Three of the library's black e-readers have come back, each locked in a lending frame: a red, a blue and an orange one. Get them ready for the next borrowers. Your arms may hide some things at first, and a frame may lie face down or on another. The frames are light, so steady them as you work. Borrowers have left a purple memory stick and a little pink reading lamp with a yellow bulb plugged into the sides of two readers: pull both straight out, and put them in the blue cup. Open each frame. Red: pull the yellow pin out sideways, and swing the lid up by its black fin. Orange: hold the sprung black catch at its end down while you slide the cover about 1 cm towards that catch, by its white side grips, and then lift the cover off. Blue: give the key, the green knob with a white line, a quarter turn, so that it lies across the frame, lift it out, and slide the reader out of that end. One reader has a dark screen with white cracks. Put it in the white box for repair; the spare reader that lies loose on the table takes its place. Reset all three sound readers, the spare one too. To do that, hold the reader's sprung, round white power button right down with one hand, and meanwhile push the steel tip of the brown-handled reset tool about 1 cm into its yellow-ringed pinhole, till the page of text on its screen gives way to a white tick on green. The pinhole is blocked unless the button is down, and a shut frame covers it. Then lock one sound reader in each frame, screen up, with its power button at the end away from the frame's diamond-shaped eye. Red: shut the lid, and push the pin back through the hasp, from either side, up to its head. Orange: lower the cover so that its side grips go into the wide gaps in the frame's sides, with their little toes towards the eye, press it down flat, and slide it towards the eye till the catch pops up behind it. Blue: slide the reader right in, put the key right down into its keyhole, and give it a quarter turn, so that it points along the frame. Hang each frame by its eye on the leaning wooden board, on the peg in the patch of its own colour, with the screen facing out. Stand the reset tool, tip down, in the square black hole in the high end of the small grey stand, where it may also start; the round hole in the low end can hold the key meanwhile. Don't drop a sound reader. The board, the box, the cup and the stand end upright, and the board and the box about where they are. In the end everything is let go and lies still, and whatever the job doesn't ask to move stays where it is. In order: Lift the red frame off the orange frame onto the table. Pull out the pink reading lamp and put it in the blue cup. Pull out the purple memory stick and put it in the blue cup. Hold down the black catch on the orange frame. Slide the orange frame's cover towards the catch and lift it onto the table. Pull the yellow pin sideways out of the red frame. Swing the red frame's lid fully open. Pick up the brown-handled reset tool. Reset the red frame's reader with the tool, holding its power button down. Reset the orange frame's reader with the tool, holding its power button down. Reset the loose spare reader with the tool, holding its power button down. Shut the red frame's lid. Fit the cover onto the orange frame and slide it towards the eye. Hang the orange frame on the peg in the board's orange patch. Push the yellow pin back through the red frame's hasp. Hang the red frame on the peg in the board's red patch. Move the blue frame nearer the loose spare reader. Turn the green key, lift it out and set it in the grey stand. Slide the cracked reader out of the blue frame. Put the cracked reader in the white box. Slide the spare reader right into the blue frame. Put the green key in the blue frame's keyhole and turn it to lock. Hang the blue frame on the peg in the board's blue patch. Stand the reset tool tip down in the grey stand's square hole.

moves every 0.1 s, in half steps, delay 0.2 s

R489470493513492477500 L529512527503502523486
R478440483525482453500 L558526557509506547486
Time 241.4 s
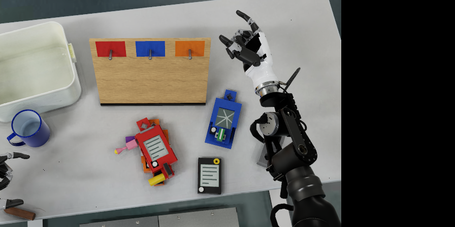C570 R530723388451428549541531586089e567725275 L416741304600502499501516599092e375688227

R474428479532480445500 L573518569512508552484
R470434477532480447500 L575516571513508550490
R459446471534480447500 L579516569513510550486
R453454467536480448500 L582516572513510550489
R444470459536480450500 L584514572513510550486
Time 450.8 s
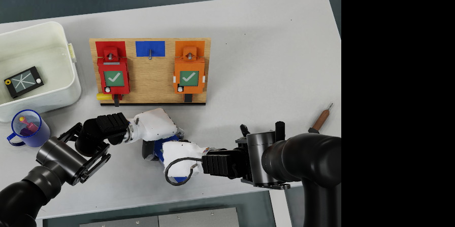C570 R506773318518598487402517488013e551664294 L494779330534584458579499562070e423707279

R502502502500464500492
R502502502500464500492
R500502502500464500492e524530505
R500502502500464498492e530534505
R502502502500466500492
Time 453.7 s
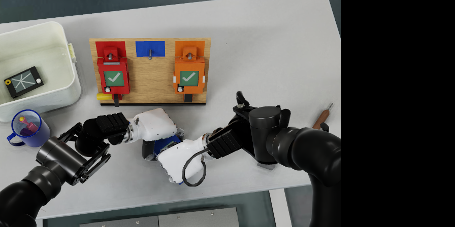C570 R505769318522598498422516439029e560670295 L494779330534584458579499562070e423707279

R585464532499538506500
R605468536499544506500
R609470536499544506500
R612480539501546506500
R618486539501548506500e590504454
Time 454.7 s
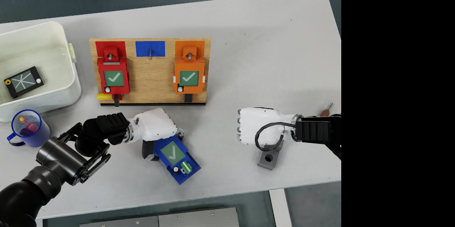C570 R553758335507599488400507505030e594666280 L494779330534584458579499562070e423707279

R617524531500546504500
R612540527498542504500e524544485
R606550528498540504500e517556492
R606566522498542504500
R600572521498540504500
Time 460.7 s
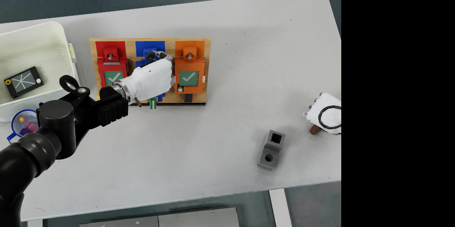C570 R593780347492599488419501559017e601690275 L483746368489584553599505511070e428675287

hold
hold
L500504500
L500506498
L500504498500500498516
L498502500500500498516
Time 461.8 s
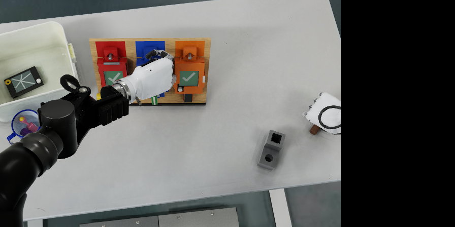C570 R593780347492599488419501559017e601689275 L484747369490584554599504511076e429675287

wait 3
R500472500500502502490 L502492486
R498446500500502504490 L503482472
R492416501500514520490 L506466460
R480406496498526534490 L505456452
R481408494500528538490 L466466446494490495500
R481416492500528536490 L425476447487478490500
R481432490498528538490 L397484448483472488500
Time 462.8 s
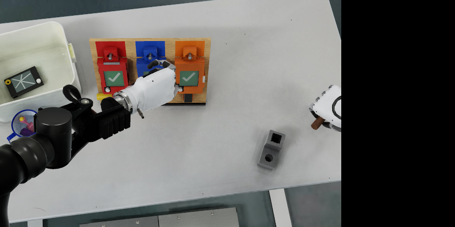C570 R589764345473596488428489569017e606680269 L484742359490585552599504512076e423667284

R479442492498530540490 L393486448481472488500
R477460487495532544490 L389488447481470488500
R474470485495534546490 L391486447481470488500
R470484483494538550490 L391486445481468486500
R468490480494542556490 L391486445481470486500
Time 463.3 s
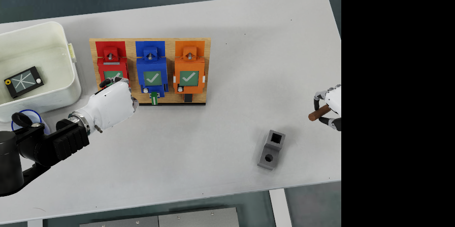C570 R581748342434575500464468587017e612675259 L457739342489594532593498538076e402658271

R466502478492542557490 L391488445481470486500
R466506478494540556490 L391486447483468486500
R464508478494538552490e506534485 L393486446483470488500
R464510478492534549490e506540487 L395486446481470488500
R470516477491532547490 L395484448481468486500e456516405
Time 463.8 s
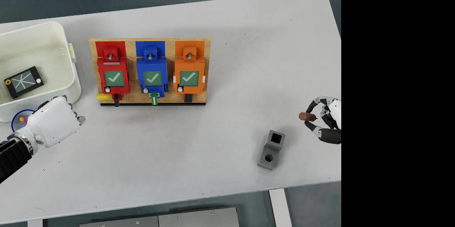C570 R573746340411537526512464593017e614678255 L433738328493599514581498559076e388655253

R470512481493530543490 L393484448483468486500e464522405
R470508484494528540490 L429498466491480491500
R470508484494526538490 L477496493500492496500
R470508483495528542490 L500496502
R477520473491538547490e465662367
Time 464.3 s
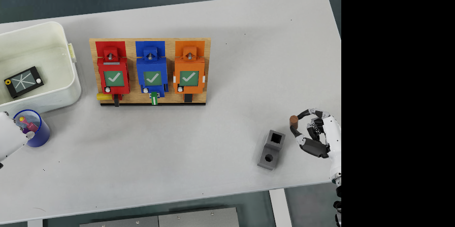C570 R565745337414503550549481585017e614689251 L412736317500600499566500575076e380657235

R493526473490530535490e465620395
R510522479492520521490e477564435
R508518487493508507490
R500504498
hold
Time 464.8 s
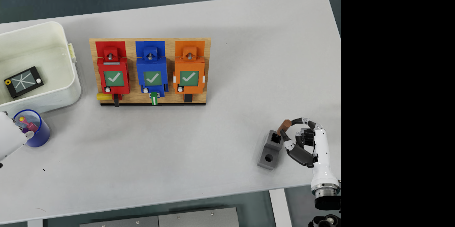C570 R560747334425485564565497576017e610710234 L412736317501600500566500575076e380657235

hold
R500518502
R502538502
R500546500
R498540500502500500490e472542479
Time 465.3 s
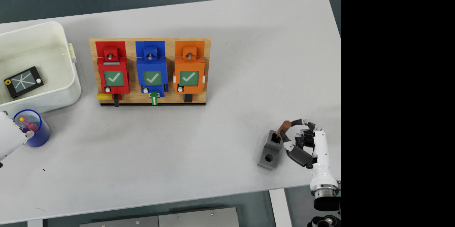C570 R561750334425486565566498575017e608713233 L412736317501600500566500575077e380657235

R498532500e471542475
R502524496
R500518498
R500518500
R500518500e478524483
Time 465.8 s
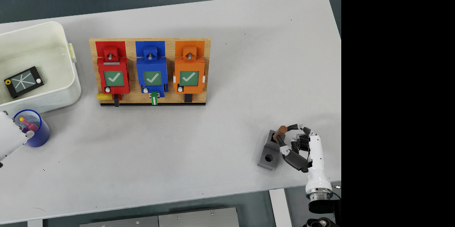C570 R560757334425485565566497575017e604719230 L412736317501600500566500575077e380657235

R498516502e476526481
R500520498
R500522498
R500516498
R498510498498500500526e487512490
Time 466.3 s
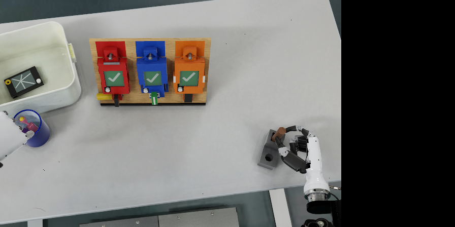C570 R560761334425485565566497575017e600724228 L412736317501600500566500575077e380657235

R498506500498500500526e489510491
R500504498498500502516
hold
hold
hold
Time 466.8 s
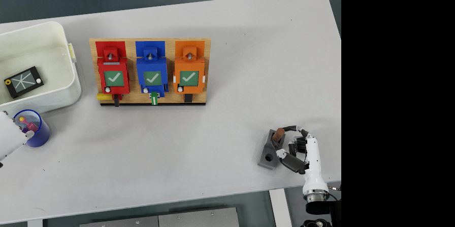C570 R560762334425485565566497575033e599724227 L412736317501600500566500575077e380657235

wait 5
R509492491
R518482484
R529476475
R534472470e513474459
R538470464e513470453
R541470460
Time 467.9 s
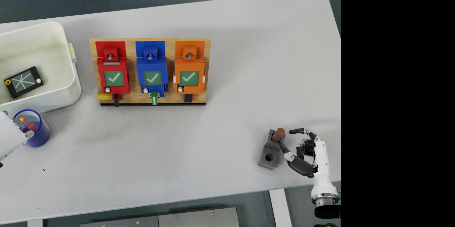C570 R565758331425485565566497575033e601721223 L412736317501600500566500575077e380657235

R523484474
R505498491
hold
hold
hold
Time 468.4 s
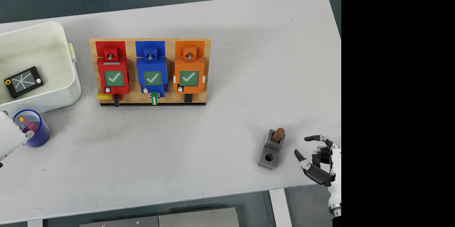C570 R571753325425485565566497575033e604715216 L412736317501600500566500575077e380657235

hold
hold
hold
hold
hold
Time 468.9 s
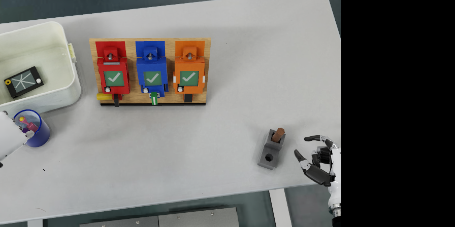C570 R571753325425485565566497575033e604715216 L412736317501600500566500575077e380657235

hold
hold
hold
hold
hold
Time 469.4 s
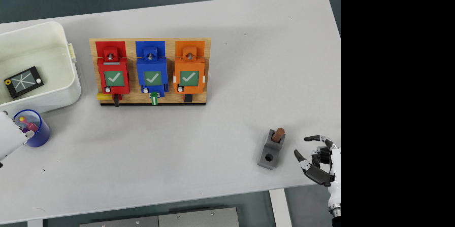C570 R570753325425485565566497575033e604715216 L412736317501600500566500575077e380657235

done
